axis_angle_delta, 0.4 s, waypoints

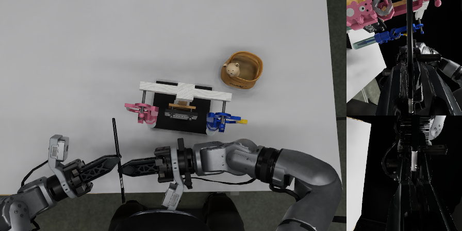R 167 93 166, -11 99 -6, -26 3 96, 5. L 185 108 174, 42 -90 8, -29 -4 96, 15. Camera 109 0 1028, 18 0 -98, -1 -100 0

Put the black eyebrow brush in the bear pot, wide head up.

right position: -0.2 -0.2 0.7; rotation: 0.26 -0.06 -0.96 1.4; gripper: 0.0
left position: -1.2 2.7 -0.4; rotation: 0.75 0.63 0.18 0.6; gripper: 1.6
